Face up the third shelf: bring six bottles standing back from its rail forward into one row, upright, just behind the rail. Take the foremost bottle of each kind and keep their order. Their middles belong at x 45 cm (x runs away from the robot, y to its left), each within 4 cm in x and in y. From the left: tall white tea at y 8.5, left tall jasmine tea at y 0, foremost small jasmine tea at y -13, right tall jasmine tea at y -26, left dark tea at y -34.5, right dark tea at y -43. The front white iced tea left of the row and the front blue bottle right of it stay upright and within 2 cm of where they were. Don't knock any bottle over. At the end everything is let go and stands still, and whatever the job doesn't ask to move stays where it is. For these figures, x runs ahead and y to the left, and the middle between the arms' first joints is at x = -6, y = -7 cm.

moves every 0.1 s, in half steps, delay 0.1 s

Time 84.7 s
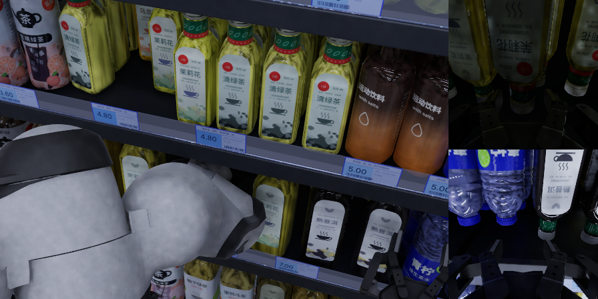C544 R572663372534476591406501535056e560570262 L517672462551477583415502553056e466605327

L508504512502502504460
L505504506501502502460
L503504501500500500460
L501504497500500500460
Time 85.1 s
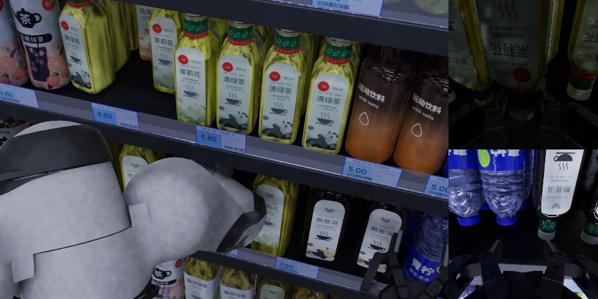C544 R572663372534476591406501535056e560570262 L518672465552477582415501553034e466605329

L500502496500500500466
L498502496499500498467
L498494496501500497467
L498486496505500496467
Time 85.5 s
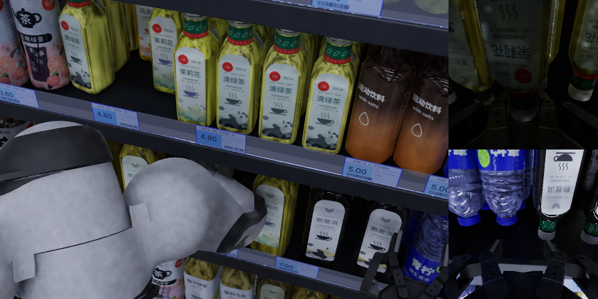C544 R572663372534476591406501535056e560570262 L519672464552477582416500554033e466606329

L498486496
L498486496
L498486496
L498486496
L498486496
L497486499
L497486499
L497486499
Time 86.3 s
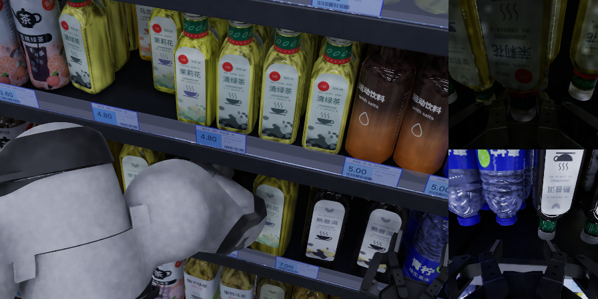C544 R572663372534476591406501535056e560570262 L519672464552475582416500554033e466606329

L498486501
L498488501
L498490501
L498492501
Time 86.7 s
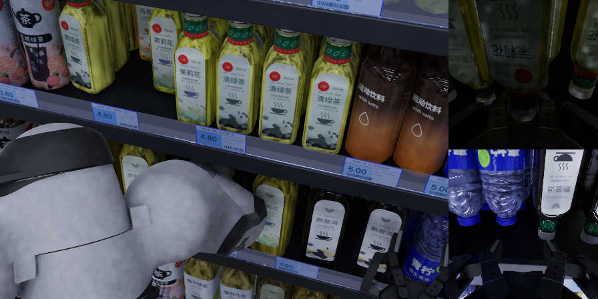C544 R572663372534476591406501535056e560570262 L519671464552474582416501554033e466606328

L498492501
L498494501
L490492487
L484492474
L473492451498498501490
L465492432497496499490
L458490413497494499490
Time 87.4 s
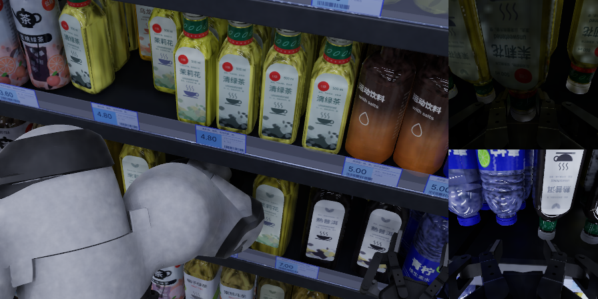C544 R572663372534476591406501535056e560570262 L516671461551474582415500553033e466604325

L454490404496492500490
L462490425496492502490
L459490424496492502490
L455488421498490501490
